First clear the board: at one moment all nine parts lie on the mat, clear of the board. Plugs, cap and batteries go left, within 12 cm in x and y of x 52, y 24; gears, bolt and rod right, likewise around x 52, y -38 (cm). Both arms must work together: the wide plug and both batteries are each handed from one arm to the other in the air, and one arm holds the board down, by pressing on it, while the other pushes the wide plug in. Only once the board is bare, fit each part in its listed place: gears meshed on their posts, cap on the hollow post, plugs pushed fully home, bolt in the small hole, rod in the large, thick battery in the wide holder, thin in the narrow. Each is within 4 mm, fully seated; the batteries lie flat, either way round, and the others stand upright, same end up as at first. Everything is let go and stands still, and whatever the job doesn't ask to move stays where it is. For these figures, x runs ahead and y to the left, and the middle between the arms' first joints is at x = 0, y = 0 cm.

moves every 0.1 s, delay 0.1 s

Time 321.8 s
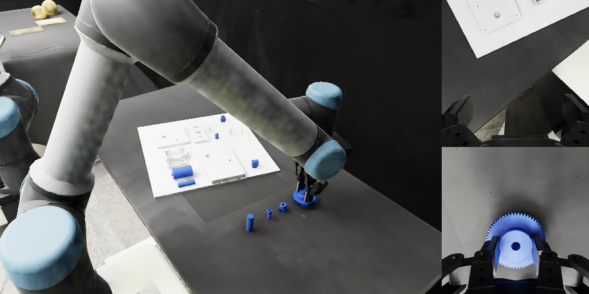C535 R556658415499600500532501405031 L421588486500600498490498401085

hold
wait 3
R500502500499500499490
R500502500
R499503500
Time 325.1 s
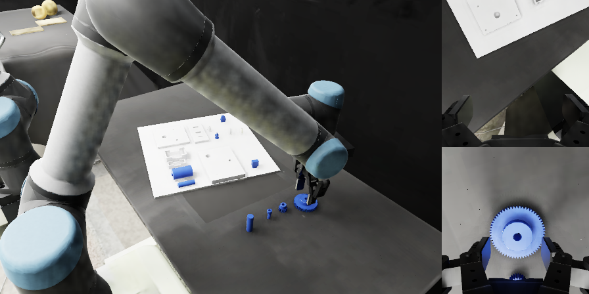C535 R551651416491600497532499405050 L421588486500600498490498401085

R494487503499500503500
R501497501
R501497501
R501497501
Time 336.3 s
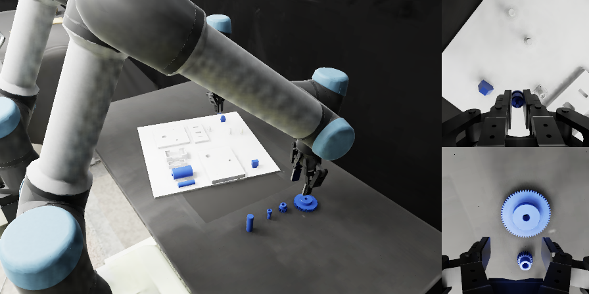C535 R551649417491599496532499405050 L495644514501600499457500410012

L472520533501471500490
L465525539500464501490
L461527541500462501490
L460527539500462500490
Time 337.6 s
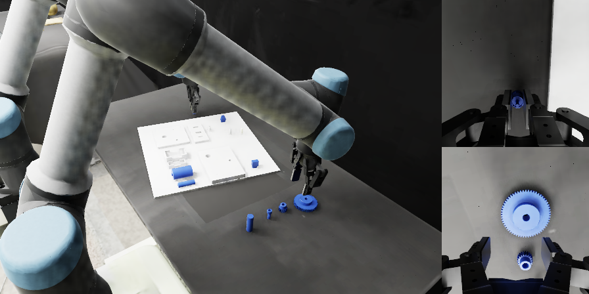C535 R551649417491599496532499405050 L473658537501600500532500405012

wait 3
L500501500
L501502500
L501502500
L501502500
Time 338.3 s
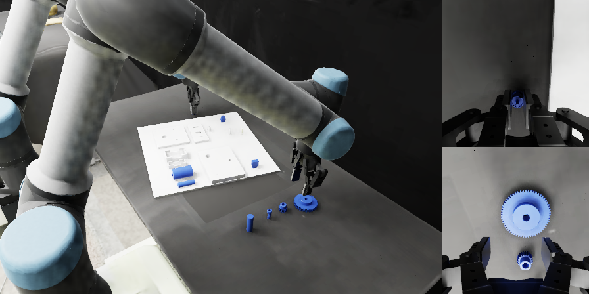C535 R551649417491599496532499405050 L472659537500600500532500405012

L501502500
hold
hold
L500501500
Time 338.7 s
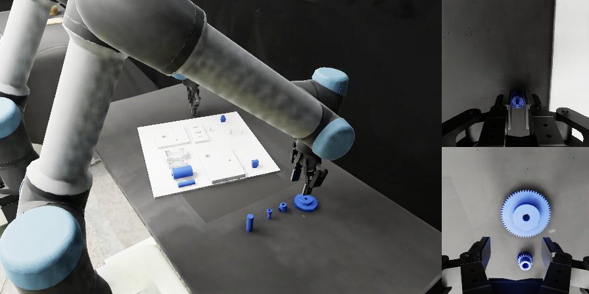C535 R551649417491599496532499405050 L473660537500600500532500405012

hold
L500502500
hold
hold
L500500500
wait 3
L500500500500500500516
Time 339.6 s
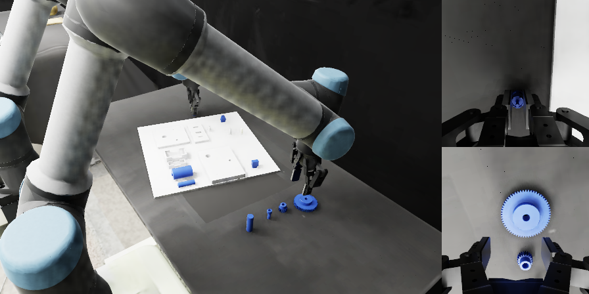C535 R551649417491599496532499405050 L473660537500600500532500405012

L500500500500500500516
L500500500500500500516
L500500500500500500507
L500496500
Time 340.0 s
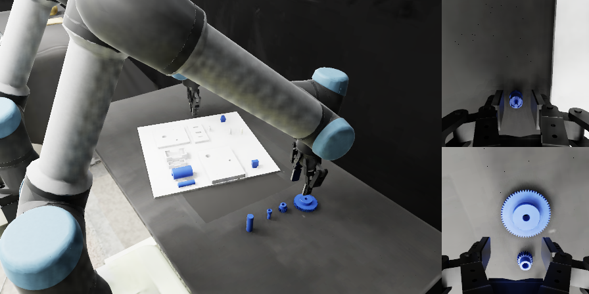C535 R551649417491599496532499405050 L473660537500600500532500405028

L500493500
L500484500
L501478501
L510469496500498499500
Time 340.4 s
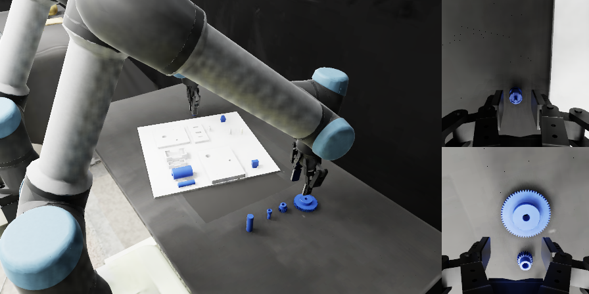C535 R551649417491599496532499405050 L472655537500600500532500405028

L519465491500496499500
L517474492500497499500
L509486497
L502496500
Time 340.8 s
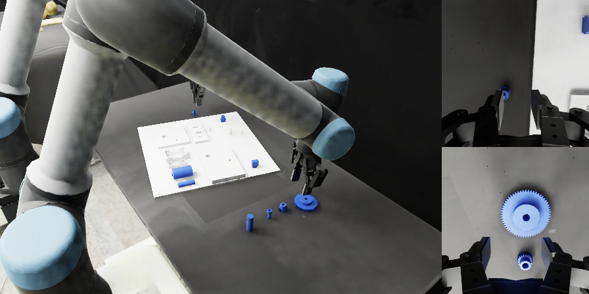C535 R551649417491599496532499405050 L477649535500600500534500406028

L502496500
L502496500
L502496500
L501497500
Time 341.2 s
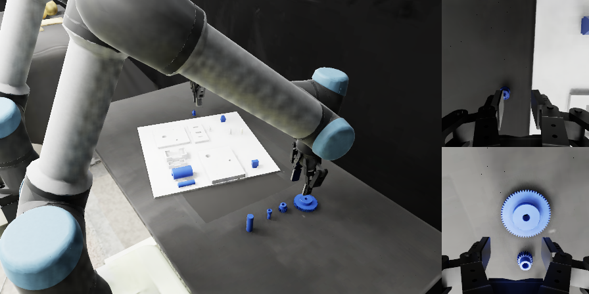C535 R551649417491599496532499405050 L477648535500600500534500406028

hold
hold
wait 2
L525503489500499500500
L571511464500497500500
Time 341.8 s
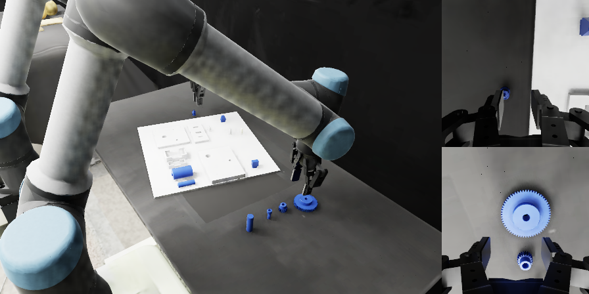C535 R551649417491599496532499405050 L482648532501600500535500406028

L588515451500496500500
L557512465
L516506488
L499503500
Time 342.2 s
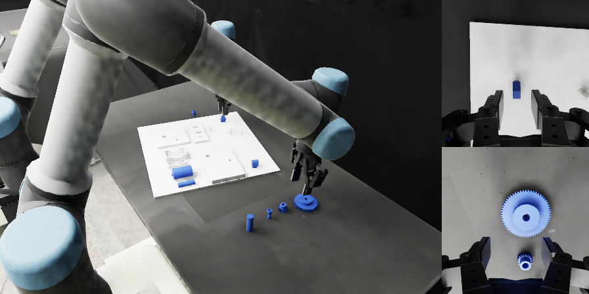C535 R551649417491599496532499405050 L501651522501600500538500407028

L499503500
L499503500
L499503500
L499502500
hold
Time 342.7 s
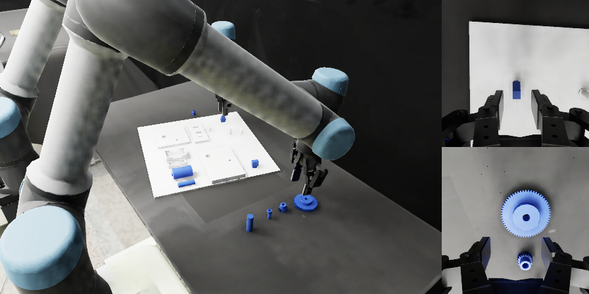C535 R551649417491599496532499405050 L501651522501600500538500407028

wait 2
L500506501
L500517501
L500521501
L499514500
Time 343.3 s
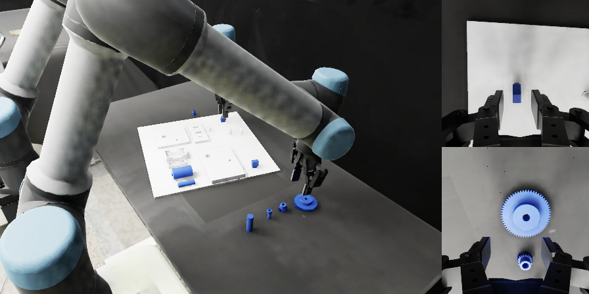C535 R551649417491599496532499405050 L501656522501600500538500407028

L500504500
hold
hold
hold
L500499501500501500472
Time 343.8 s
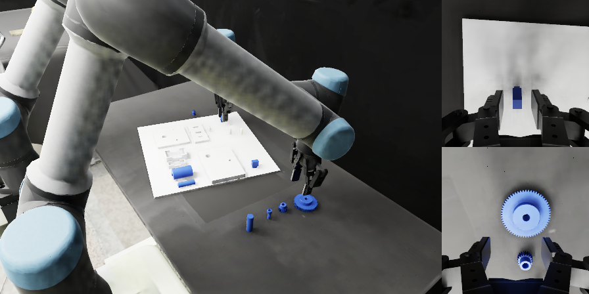C535 R551649417491599496532499405050 L501657522500600500538500407028

L500499501500501500472
L500499500500501500474
L500500500500500500490
L500500500500500500491
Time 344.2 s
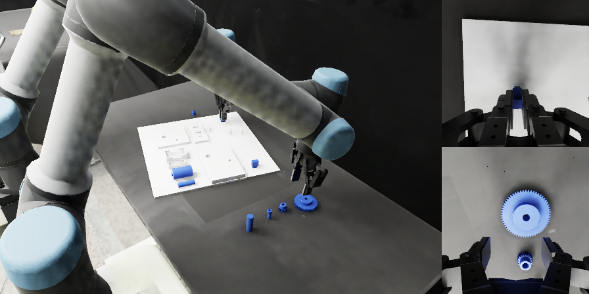C535 R551649417491599496532499405050 L501657522500600500537500407009

L500499500500500500491
L500499500500500500491
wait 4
L501497500
L501495500
L501491500
L500488500
L494479502
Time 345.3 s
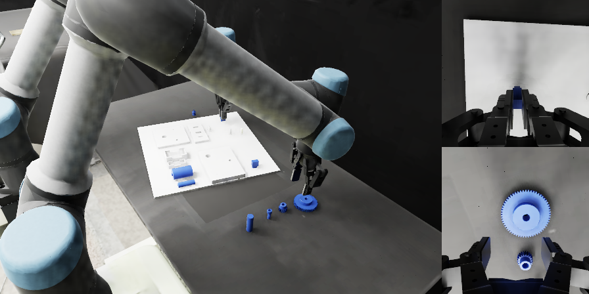C535 R551649417491599496532499405050 L501655522500600500537500407009

L487472504500501499491
L478467507500502499491
L473468508500503500491
L481480505
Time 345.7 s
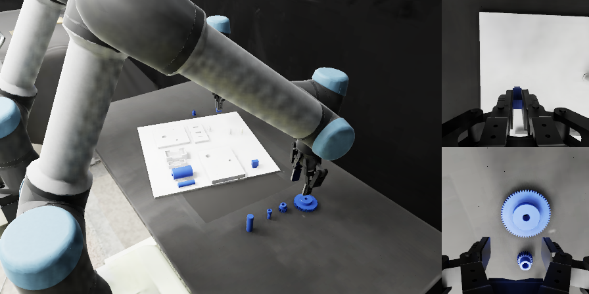C535 R551649417491599496532499405050 L493643524501600500535500406009

L491492502
hold
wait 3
L482510507
L443531521500501500491
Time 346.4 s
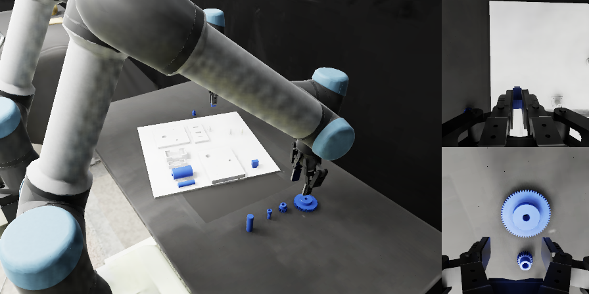C535 R551649417491599496532499405050 L491643525500600500535500406009

L406548529500502500491
L410543523500503500491
L451521510
L487505503
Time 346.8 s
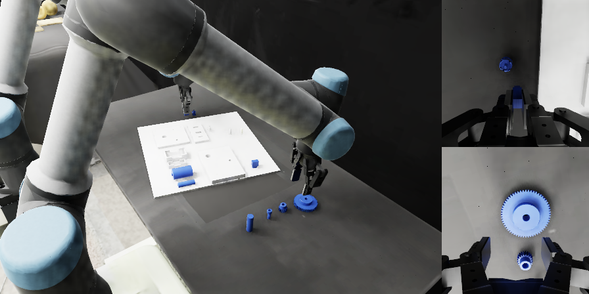C535 R551649417491599496532499405050 L462657532500600500532500405009

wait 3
L501500500
L501502500
hold
L500503500
L500503500
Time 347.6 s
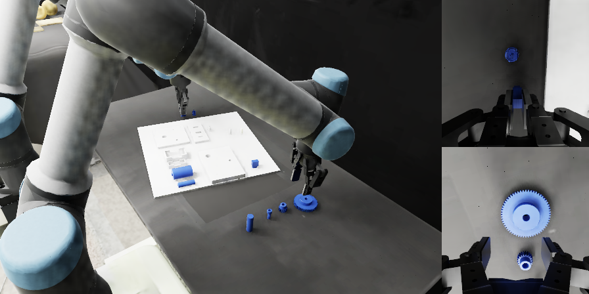C535 R551649417491599496532499405050 L462657533500600500532500405009

L500503500
L499503499
L499503499
L499503500
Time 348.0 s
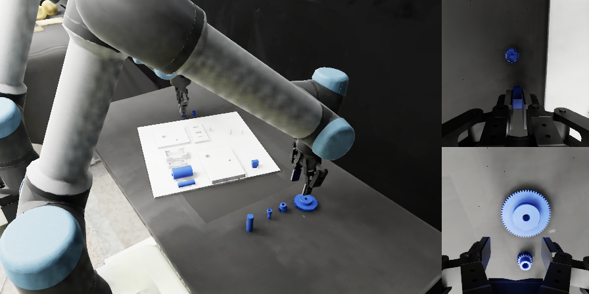C535 R551649417491599496532499405050 L462658533500600500532500405009

L500502500
L500502500
L500502500
L500502500
L500502499
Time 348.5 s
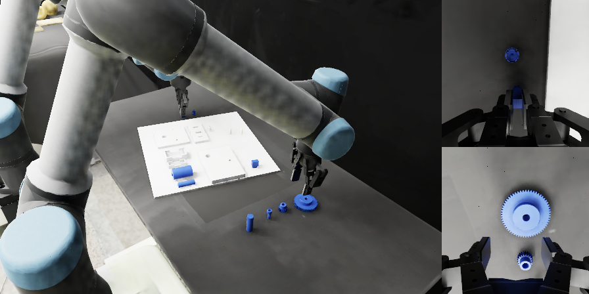C535 R551649417491599496532499405050 L462659533500600500532500405009

L500502499
hold
L500500500
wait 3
L500500500500500500515
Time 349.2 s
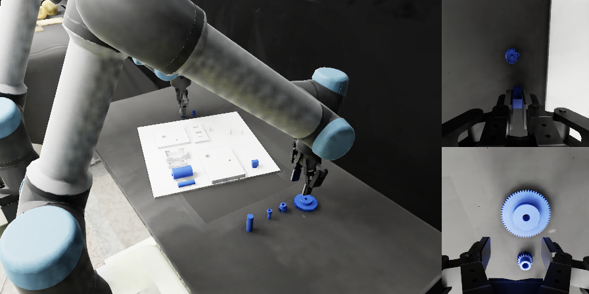C535 R551649417491599496532499405050 L463659533500600500532500405009

L500500500500500500515
L500500500500500500515
L500500500500500500505
L500497500
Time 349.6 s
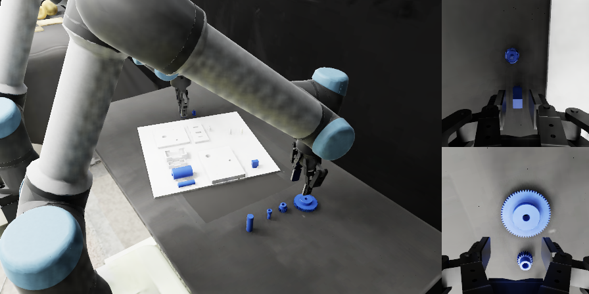C535 R551649417491599496532499405050 L463659533500600500532500405024

L500494500
L500486500
L501480500
L504467492501504495522
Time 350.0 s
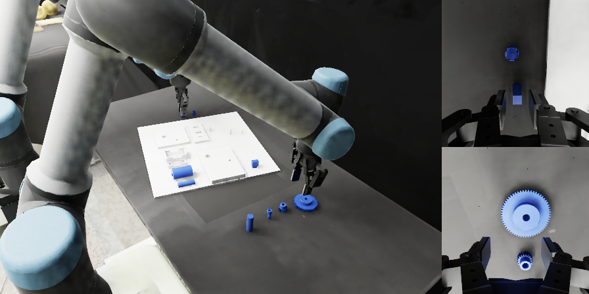C535 R551649417491599496532499405050 L462654532500600500531500405025

L507458484501509491522
L511451473501512488521
L513451468500512488507
L515452460500512488500
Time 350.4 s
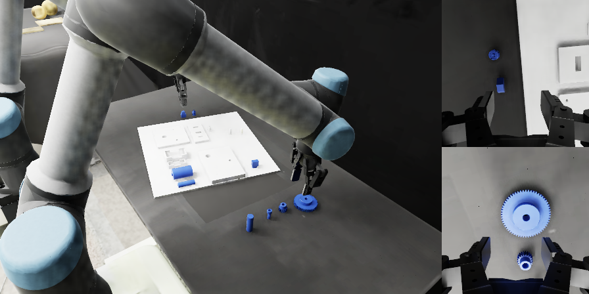C535 R551649417491599496532499405050 L466638523514599499518497402046

L516452456501512488500
L511469470501508492500
L505485487501503496500
hold
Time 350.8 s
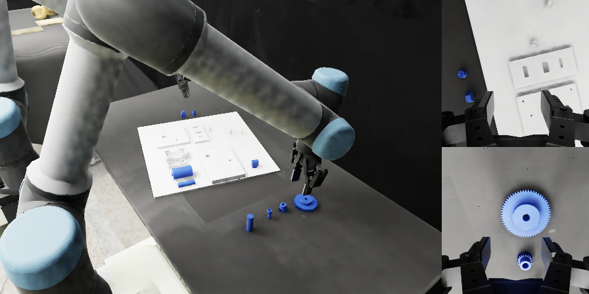C535 R551649417491599496532499405050 L469629514522598499509496400046

hold
hold
hold
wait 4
R478502514501500504500
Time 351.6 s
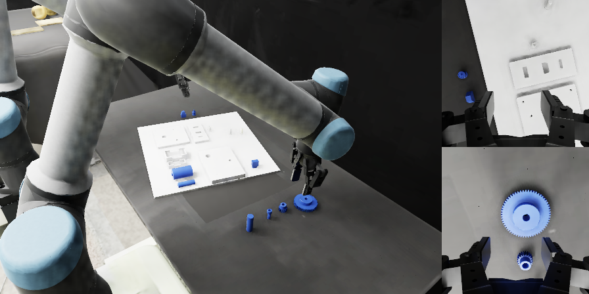C535 R550649418490599496532500405050 L469628514522597499510497401046

R423505545500499513500
R354506572497499523500
R384503554497499518500
R369499542494500519500
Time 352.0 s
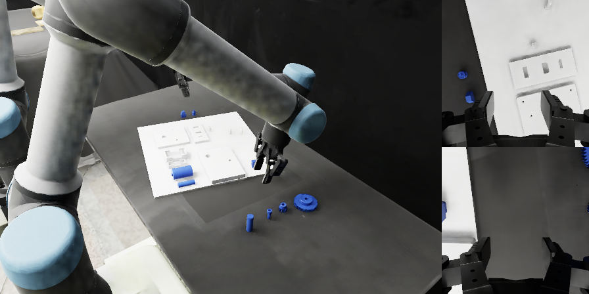C535 R510651437468595493532504405050 L469628514522597499509497401046

R366496528491500519500
R384496523491500516500
R435495508494500509500
R478497502498501503500
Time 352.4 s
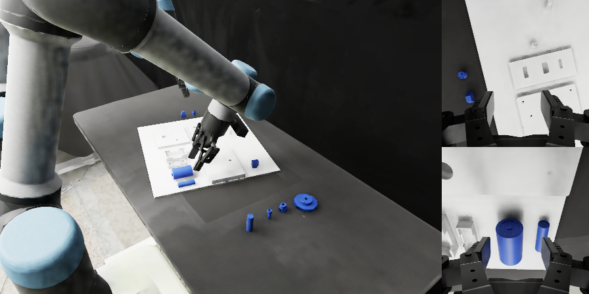C535 R478650443454587485532501405050 L469628514522597499509497401046

R483498501
hold
hold
hold
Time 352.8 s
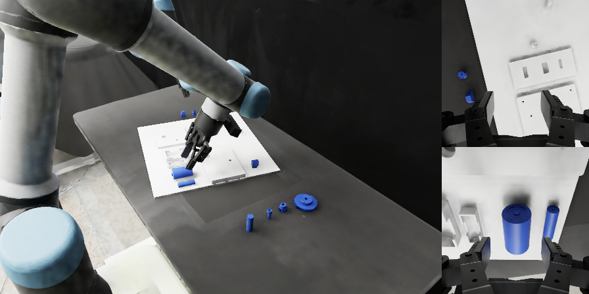C535 R474649444452586485531500405050 L469628514522597499509497401046

R500509501500499500500
R499527503500498499500
R498534503
R498523501
R499508500
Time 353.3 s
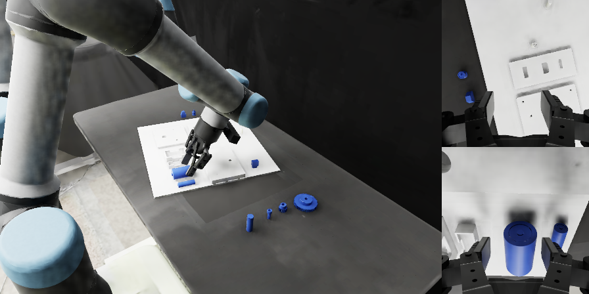C535 R473658444453587484533500405050 L469628514522597499509497401046

R499502500
R499502500
hold
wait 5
R500500500499500500460
